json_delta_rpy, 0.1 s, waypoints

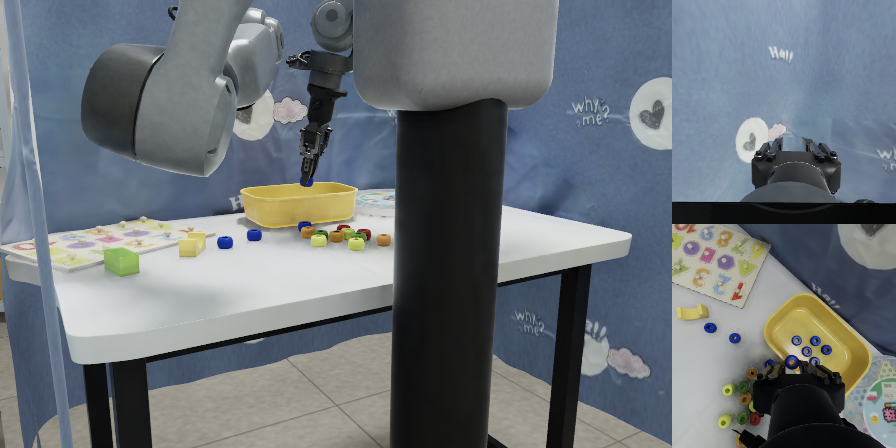R 495 -59 96, 20 12 -97, 72 -69 6, 27. L 476 315 303, 81 57 -8, 58 -82 0, 39. Camera -556 464 268, 85 -48 -22, -49 -87 0

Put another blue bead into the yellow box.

{"right": {"position": {"x": 37.7, "y": 4.2, "z": -10.4}, "rotation": {"roll": -0.8, "pitch": 0.0, "yaw": 0.0}, "grip": 0.08}, "left": {"position": {"x": 0.0, "y": -0.1, "z": -0.1}, "rotation": {"roll": 0.0, "pitch": 0.2, "yaw": 0.2}}}
